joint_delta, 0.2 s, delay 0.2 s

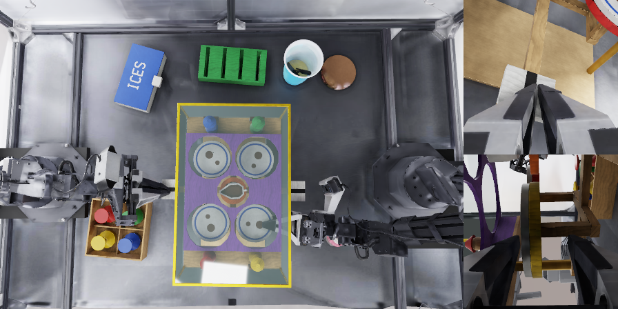R joints 32 9 60 41 -74 76, -89 -78 161, 10 99 -2, -1 -2 -100, 39. L joints -5 -24 74 0 -23 -24, -20 151 136, -6 -89 -46, -92 -13 37, 0. Camera -2 -7 865, 9 1 -100, 0 -100 -1

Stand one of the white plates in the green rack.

R499535504492467526499 L498503500500500500500
